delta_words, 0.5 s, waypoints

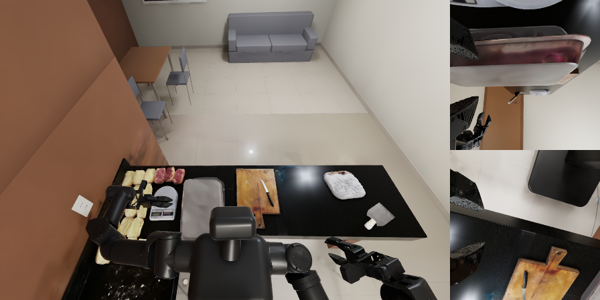R 457 957 158, -29 87 39, -24 -46 85, 49. L -348 1037 418, 97 26 2, 26 -97 0, 56. Camera 1180, -2 79 62, 100 3 0

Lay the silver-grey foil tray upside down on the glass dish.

R right 0 open 1 L left 5 up 11 tipleft 2 open 1
